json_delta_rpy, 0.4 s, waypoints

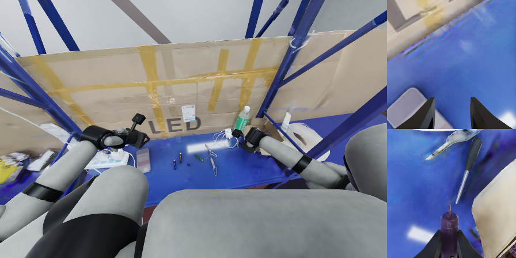R 484 -254 62, 31 -19 -93, 67 -65 36, 11. L 460 307 175, 58 -28 -77, -42 -91 1, 26. Base. Camera 66 62 652, 70 1 -72, 0 -100 -1

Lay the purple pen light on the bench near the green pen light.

{"right": {"position": {"x": 6.2, "y": 128.5, "z": 36.7}, "rotation": {"roll": 8.6, "pitch": -1.1, "yaw": 9.9}, "grip": 0.00}, "left": {"position": {"x": -0.1, "y": -0.1, "z": -0.3}}}
